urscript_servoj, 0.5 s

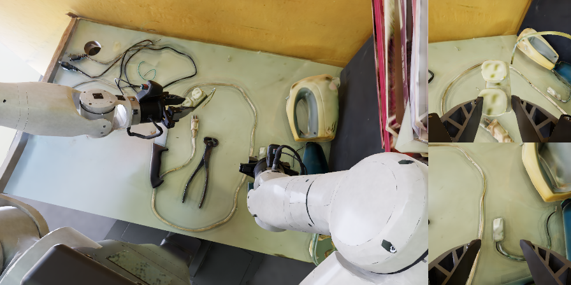R joints 39 -84 -80 -129 158 -29 -15, 369 -135 75, 50 13 -85, 28 -96 1, 53. L joints -15 -23 57 -117 -99 -13 3, 421 134 103, 61 -60 -52, -51 -79 33, 32. Camera 174 -69 842, 24 11 -97, 42 -91 0
servoj([0.6738, -1.4689, -1.4029, -2.2494, 2.7525, -0.5022, -0.2558]) # right
rq_move(92) # right
servoj([-0.2590, -0.4004, 1.0031, -2.0359, -1.7351, -0.2195, 0.0529]) # left
rq_move(155) # left

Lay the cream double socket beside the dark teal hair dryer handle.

rq_move(88) # right
servoj([-0.2668, -0.4048, 1.0163, -2.0343, -1.7148, -0.2313, 0.0216]) # left
rq_move(255) # left
